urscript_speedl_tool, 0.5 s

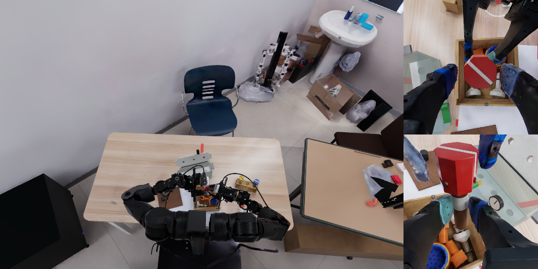R 41 1152 401, -86 36 36, 31 -21 93, 16. L 27 1116 397, 68 72 11, 3 12 -99, 45. Camera 1321, 0 84 54, 100 -1 0

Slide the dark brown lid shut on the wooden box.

speedl(in_tool([0.002, 0.001, -0.004, -0.02, 0.02, 0.01]), a=5) # right
rq_move(255) # right
speedl(in_tool([-0.004, 0.003, -0.040, 0.06, -0.01, -0.04]), a=5) # left
rq_move(128) # left
